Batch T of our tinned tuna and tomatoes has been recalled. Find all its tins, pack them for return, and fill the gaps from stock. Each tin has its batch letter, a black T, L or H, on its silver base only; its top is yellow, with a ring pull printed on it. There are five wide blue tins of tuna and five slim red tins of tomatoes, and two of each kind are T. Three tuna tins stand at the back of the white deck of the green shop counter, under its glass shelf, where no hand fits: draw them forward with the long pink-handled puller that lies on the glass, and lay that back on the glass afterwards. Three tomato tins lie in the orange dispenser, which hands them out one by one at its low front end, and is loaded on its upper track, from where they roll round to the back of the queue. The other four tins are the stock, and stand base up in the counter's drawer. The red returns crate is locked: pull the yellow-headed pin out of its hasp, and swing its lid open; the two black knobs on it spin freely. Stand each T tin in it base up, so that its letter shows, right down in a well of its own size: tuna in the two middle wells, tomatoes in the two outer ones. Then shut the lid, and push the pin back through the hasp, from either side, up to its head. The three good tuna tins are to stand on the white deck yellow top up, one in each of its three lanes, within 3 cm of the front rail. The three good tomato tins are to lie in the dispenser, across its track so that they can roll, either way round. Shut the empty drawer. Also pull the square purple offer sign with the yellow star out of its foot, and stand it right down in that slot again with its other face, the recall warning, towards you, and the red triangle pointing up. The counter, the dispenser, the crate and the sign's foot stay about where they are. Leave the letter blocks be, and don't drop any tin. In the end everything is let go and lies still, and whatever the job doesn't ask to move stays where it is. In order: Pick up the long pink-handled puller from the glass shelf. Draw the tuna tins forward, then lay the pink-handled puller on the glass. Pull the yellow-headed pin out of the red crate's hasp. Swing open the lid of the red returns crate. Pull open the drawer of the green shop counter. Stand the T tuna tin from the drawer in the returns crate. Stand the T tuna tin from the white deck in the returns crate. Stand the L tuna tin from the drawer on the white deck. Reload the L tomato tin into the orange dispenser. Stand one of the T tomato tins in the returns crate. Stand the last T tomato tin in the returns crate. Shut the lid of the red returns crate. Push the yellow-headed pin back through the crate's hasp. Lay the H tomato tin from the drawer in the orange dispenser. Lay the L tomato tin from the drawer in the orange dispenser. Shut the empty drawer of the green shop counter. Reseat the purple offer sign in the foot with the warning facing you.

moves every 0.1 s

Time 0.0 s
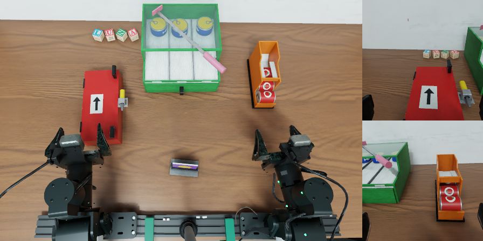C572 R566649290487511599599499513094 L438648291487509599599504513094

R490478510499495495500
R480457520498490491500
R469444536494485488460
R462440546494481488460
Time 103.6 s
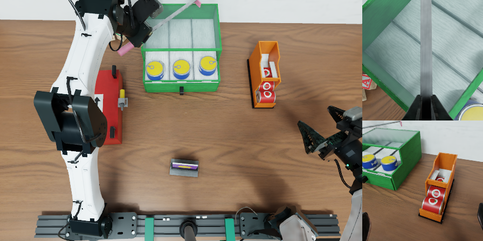C572 R588638296458528587590499544094 L480653369542580542565505424010

L507498500501505496491
L506498501501505496491
L507498501501505496491
L505498501501504497491
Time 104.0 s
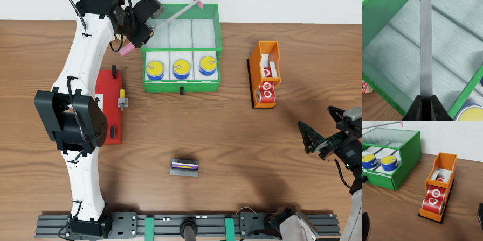C572 R588638296458528587590499544094 L482654368545580540563504423010

L503497502501502498491
L501494502
L500494503
L499494503
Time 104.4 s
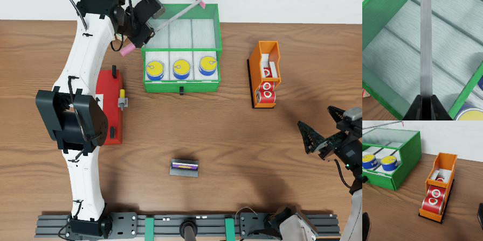C572 R588638296458528587590499544094 L483653368547579540562503422010

L498497502
L498499500
hold
hold
L499507500506500505491
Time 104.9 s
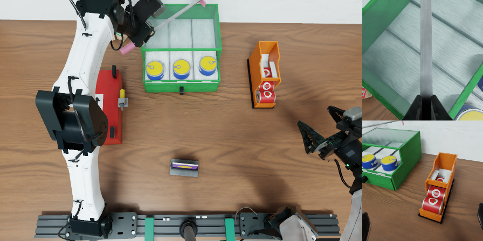C572 R588638296458528587590499544094 L483653370547578542562505422010

L498513500513499510491
L496516493509499511491
L498504489506499510491
L499496492504499507491
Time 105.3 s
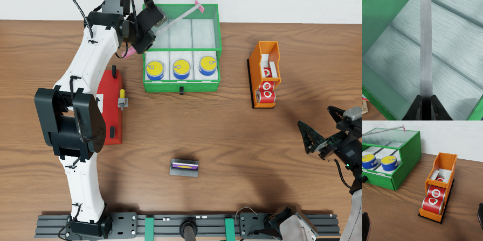C572 R588638296458528587590499544094 L482660370541577548561515422010

L499500494502499505491
L499500494501499504491
L499499494501499504491
L499500494500499504491
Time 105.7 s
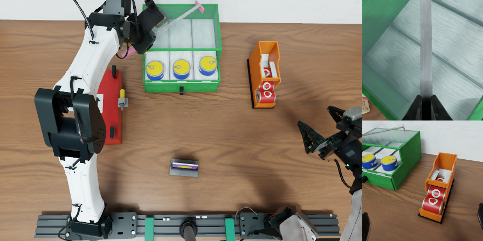C572 R588638296458528587590499544094 L482660370541577549561517423010

L499500494500499503491
L499499494501499503491
L499499494500499503491
L499500494500499503491
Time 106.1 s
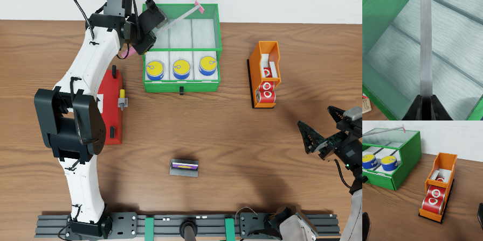C572 R588638296458528587590499544094 L482660370539578549561518423010

L499499496
L500499496
hold
hold
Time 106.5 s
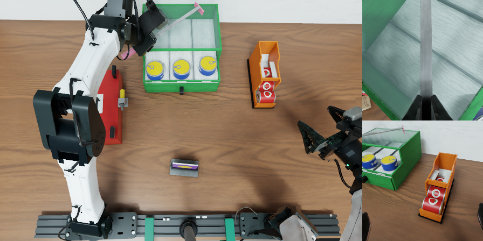C572 R588638296458528587590499544094 L482660369538578549561519423010

hold
hold
hold
L500485502501500500491
L501470504502500499491
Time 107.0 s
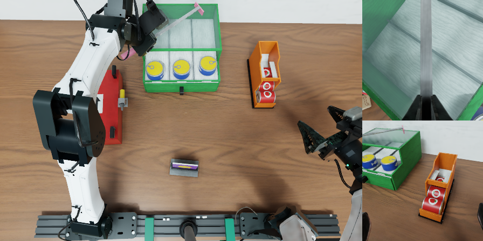C572 R588638296458528587590499544094 L482659368537579548561518423010

L504463510504500501491
L509464518507500502491
L519474526509503502491
L525493527506506503491
